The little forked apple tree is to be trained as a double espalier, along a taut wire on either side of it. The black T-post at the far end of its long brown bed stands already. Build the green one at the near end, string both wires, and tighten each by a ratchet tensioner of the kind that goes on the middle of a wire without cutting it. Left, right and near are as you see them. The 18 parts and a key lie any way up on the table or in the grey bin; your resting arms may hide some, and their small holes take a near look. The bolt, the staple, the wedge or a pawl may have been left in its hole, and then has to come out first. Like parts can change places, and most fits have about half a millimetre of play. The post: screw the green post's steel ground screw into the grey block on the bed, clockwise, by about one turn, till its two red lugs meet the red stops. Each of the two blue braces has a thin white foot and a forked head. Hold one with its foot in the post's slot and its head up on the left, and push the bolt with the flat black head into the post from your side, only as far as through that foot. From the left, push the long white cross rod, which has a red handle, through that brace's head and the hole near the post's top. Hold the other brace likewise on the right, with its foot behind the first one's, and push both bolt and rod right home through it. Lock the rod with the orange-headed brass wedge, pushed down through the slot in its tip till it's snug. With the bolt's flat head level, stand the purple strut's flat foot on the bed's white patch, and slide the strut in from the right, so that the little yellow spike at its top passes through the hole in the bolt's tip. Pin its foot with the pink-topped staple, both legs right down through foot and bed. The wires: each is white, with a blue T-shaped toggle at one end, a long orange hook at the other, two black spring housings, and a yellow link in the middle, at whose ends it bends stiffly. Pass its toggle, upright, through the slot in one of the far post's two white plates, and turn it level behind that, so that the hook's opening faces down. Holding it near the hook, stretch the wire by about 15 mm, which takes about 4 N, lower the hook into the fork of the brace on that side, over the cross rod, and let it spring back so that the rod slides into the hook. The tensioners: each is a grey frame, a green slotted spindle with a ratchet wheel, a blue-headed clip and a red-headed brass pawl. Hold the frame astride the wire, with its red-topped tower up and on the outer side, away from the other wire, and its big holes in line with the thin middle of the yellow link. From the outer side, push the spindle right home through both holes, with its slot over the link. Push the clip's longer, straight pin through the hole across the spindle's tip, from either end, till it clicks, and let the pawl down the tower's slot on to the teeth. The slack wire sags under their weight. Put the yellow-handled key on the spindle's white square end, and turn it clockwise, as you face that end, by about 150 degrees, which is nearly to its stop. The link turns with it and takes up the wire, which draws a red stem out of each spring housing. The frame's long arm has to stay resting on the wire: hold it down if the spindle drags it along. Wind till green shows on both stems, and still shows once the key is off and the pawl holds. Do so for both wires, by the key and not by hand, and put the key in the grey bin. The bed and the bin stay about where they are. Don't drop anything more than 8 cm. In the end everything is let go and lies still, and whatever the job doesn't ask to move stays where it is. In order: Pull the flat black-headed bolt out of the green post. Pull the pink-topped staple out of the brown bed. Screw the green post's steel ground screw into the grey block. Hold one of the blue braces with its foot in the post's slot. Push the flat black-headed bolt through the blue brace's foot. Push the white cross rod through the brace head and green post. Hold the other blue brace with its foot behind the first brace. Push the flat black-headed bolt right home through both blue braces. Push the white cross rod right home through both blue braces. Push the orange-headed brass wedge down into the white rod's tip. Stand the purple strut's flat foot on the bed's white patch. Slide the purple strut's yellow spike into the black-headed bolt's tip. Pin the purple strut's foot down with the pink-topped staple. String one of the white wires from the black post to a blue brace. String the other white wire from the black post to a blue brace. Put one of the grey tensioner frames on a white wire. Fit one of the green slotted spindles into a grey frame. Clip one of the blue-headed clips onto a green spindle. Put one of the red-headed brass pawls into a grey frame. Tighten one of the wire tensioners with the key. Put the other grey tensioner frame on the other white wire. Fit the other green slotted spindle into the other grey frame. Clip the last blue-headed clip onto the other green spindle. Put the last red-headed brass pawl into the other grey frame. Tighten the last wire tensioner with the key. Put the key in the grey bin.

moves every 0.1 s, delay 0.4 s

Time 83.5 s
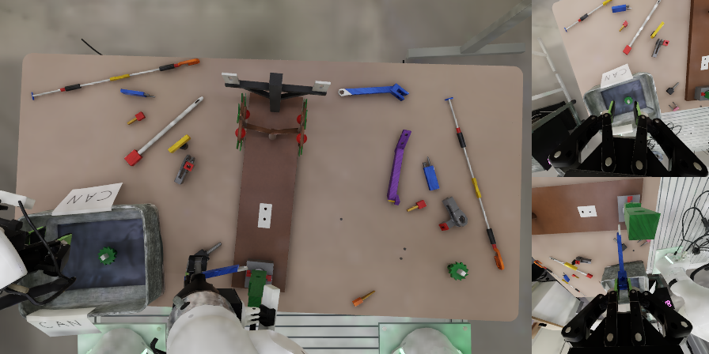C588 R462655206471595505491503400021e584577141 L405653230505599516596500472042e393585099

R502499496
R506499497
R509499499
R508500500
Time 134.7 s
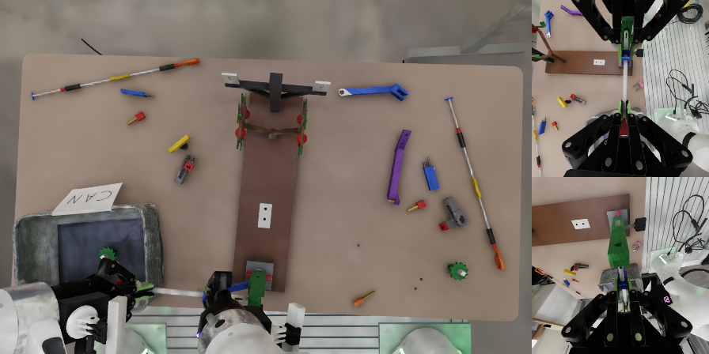C588 R471655200468595504488500401021e591575132 L444656205550586493488498401009e372591096

hold
hold
hold
L507500500
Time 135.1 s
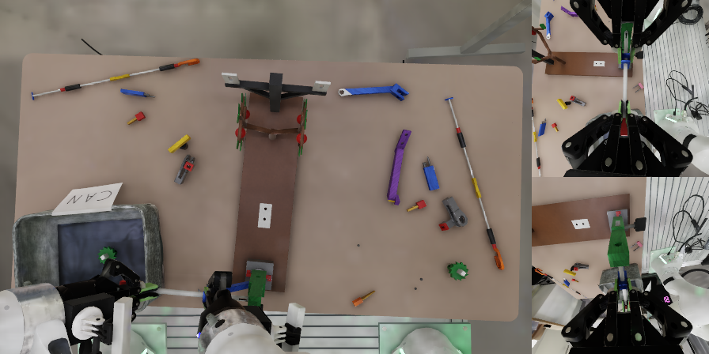C588 R471655200468595504488500401021e591575132 L446656204550587493488499401009e372590096

L512500500
L513500500
L509500500
L507500500
L507499499
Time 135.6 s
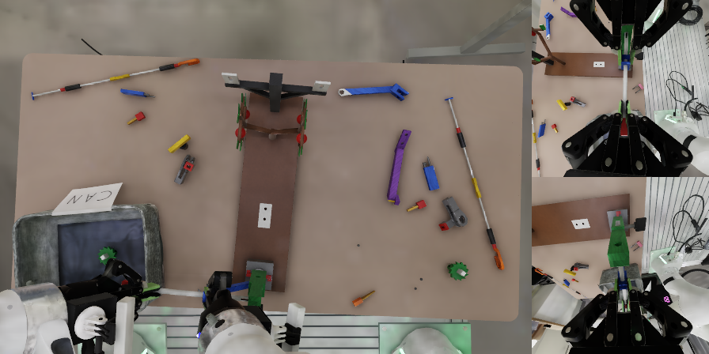C588 R471655200468595504488500401021e591575132 L448656204550586493488498401009e372590096

L506500500
L505499500
L505500500
L506499499
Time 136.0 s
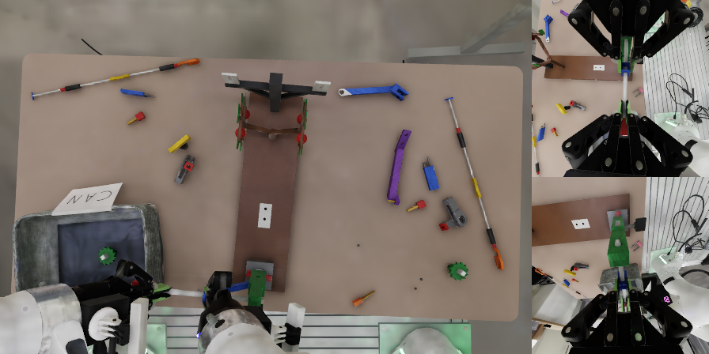C588 R471655200468595504488500401021e591575132 L452656204550587493488498401009e373589098

L503499500
hold
hold
hold
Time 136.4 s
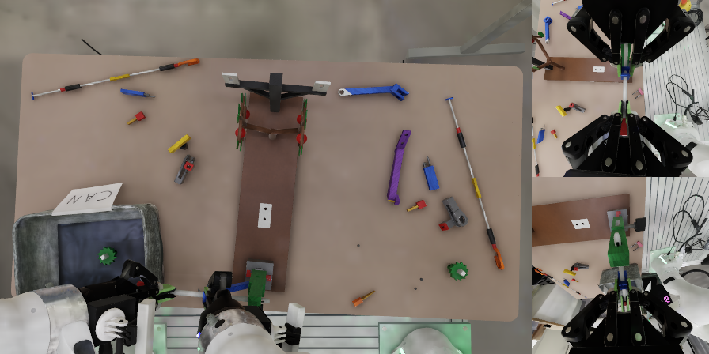C588 R471655200468595504488500401021e591575132 L454656204550587493488498401009e373589098

R501500500500501500514 L500500500500500500514
R501500500500501500513 L500500500500500500513
R500500500500500500513 L500500500500500500513
R500500500500500500506 L500500500500500500511
hold
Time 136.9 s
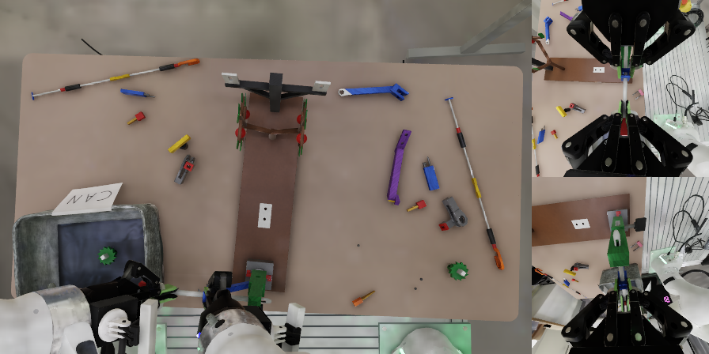C588 R471655200468595504488500401021e591575132 L454656204550587493488499401009e373589098

hold
hold
hold
hold
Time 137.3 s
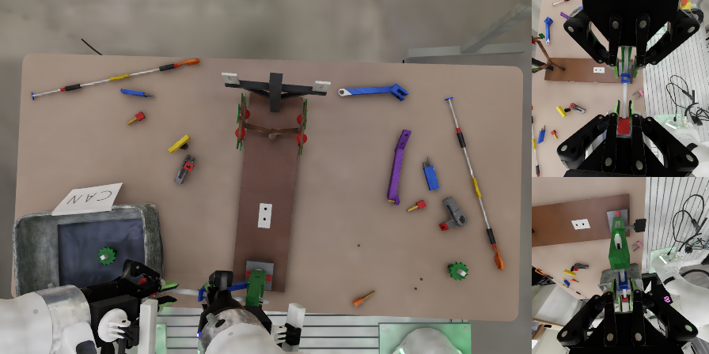C588 R471655200468595504487500401033e591575132 L454656204550587493488498401021e373589098

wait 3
R502495500 L497495500
R503489500 L494490500
R506483499 L490484500
R507481498 L488482500
R505489499 L493489500
R502497499 L498496500
R499502500 L500501499
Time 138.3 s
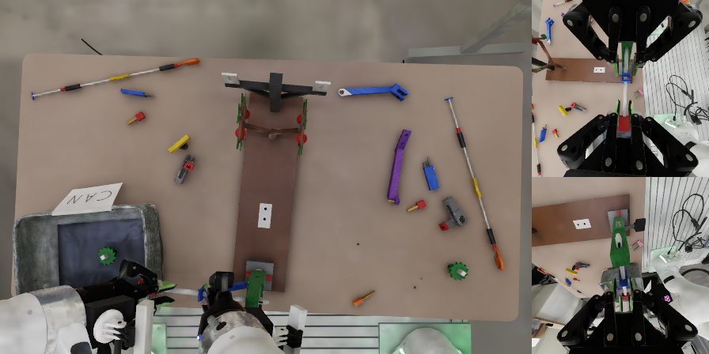C588 R472651200468594504487500401033e592575131 L452653204550586493488499401021e373589098

L500501500
hold
hold
hold
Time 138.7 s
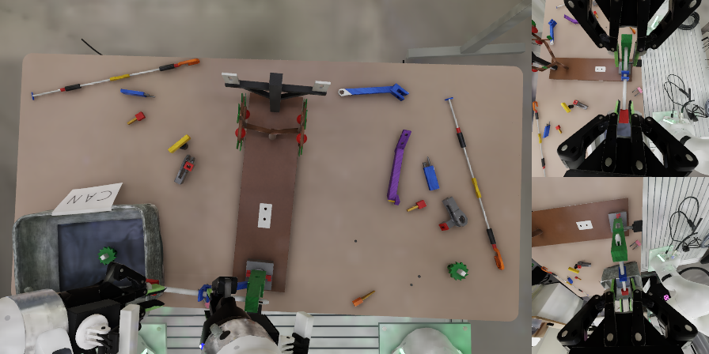C588 R473648200468595504487500401033e593575130 L450650204550586493488498401021e372590097

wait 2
R502495500500499500495
R503490500500498500495
R506481501502492500500
R507476501503486499500
R514484510503483500500
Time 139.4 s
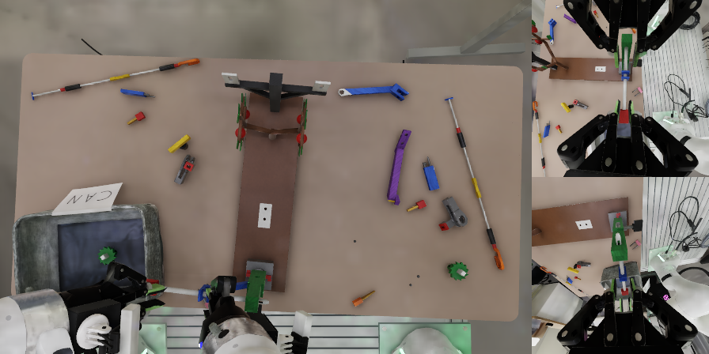C588 R473648200468595504488500401032e594575130 L450650204550587493488498401021e372590097

R518496518503482500500
R522508524503482501500
R521510521504482501500
R521510521504482501500
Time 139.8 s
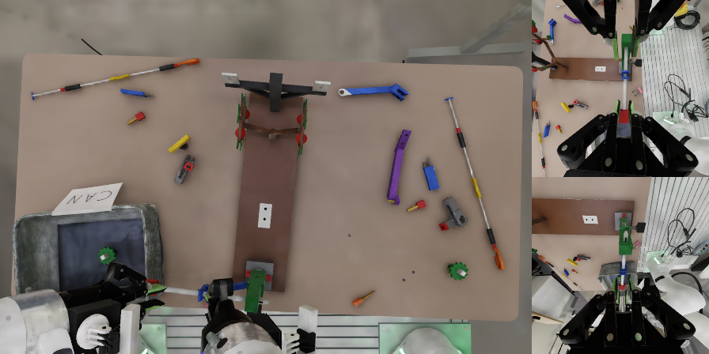C588 R477640203467595501510505401028e595575130 L450650204550587493488498401021e372590097

R521511522504482502500
R521512521504481502500
R520513521504482502500
R520513521504482502500
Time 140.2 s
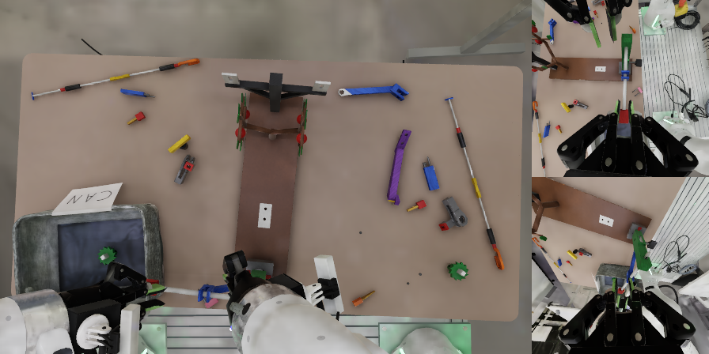C588 R485644211467594498533510406028e596575131 L450650204550587493488499401021e372590097

R520512522505482503500
R521512522505482504500
R521512521505482504500
R520512521505483504500
